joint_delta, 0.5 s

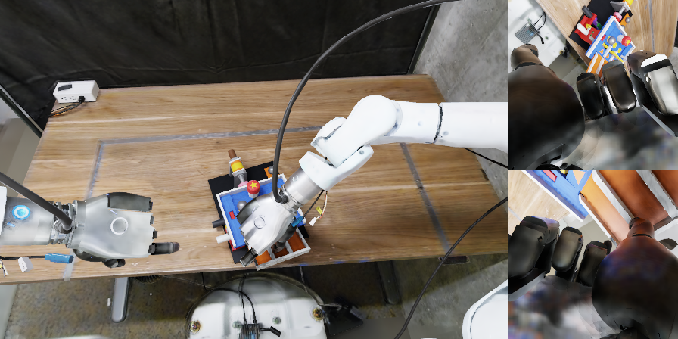R joints 40 -56 -104 -126 -33 49 8, 265 -6 207, 1 0 -100, 25 -97 0, 39, tips -21 -141 240, -19 -189 241, 3 -143 142, 23 -147 143, 40 -148 124. L joints 82 72 -49 -135 -15 -69 -61, 243 206 344, 29 7 -96, 25 -97 1, 71, tips -52 128 234, -53 210 234, -19 151 138, 1 153 133, 18 163 120. Camera 34 36 875, 55 -5 -83, -10 -100 0

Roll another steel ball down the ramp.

R503503502503503502499502t500499500i500501500m500500500r500500500 L500500500500500500500502t500501500i500500500m500500500
